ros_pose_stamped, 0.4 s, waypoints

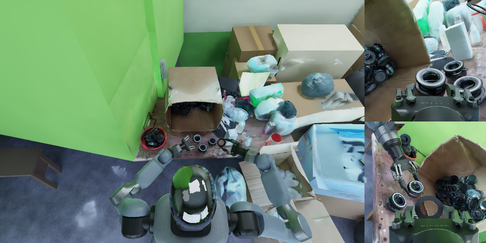R 517 -230 167, 60 71 -36, 71 -27 65, 57. L 603 -68 68, 62 -73 -29, -78 -51 -37, 60. Camera -135 27 1369, 56 1 -83, 1 -100 0
right_pose: {position: {x: 0.5174, y: -0.2304, z: 0.1673}, orientation: {x: -0.563, y: -0.603, z: -0.564, w: 0.027}}
right_gripper: {position: 0.0573}
left_pose: {position: {x: 0.6032, y: -0.0682, z: 0.0681}, orientation: {x: 0.648, y: -0.477, z: 0.577, w: 0.138}}
left_gripper: {position: 0.0597}

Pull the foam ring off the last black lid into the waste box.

right_pose: {position: {x: 0.4885, y: -0.2880, z: 0.1671}, orientation: {x: -0.626, y: -0.536, z: -0.566, w: -0.016}}
right_gripper: {position: 0.0529}
left_pose: {position: {x: 0.6014, y: -0.0520, z: 0.0462}, orientation: {x: 0.738, y: -0.357, z: 0.544, w: 0.181}}
left_gripper: {position: 0.0453}
